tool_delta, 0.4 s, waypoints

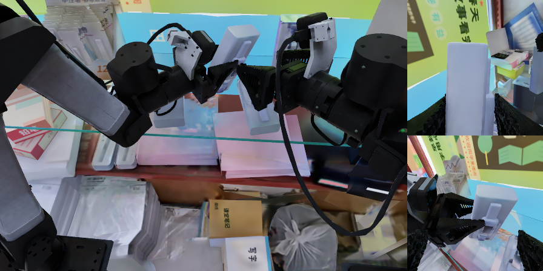R 83 327 367, -62 15 77, 78 22 58, 93. L 25 375 444, 84 -3 54, 54 16 -83, 45. Camera 539, -4 82 57, 100 5 0

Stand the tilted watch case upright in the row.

R501502504499502501501 L510504494499507502481
